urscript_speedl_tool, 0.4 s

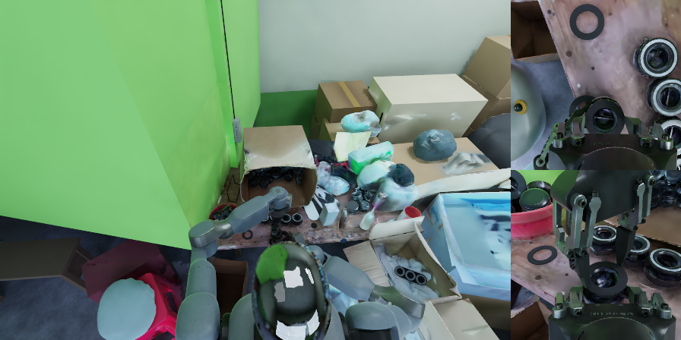R 73 1191 641, -47 57 67, 82 1 57, 60. L 69 1157 643, 1 100 0, 29 0 96, 57. Camera 1214, -2 73 69, 100 3 0

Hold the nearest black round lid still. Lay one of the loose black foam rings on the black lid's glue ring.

speedl(in_tool([-0.001, 0.000, 0.000, 0.00, 0.00, 0.00]), a=5) # right
rq_move(139) # right
speedl(in_tool([0.000, 0.000, 0.002, 0.00, 0.00, 0.00]), a=5) # left
rq_move(77) # left
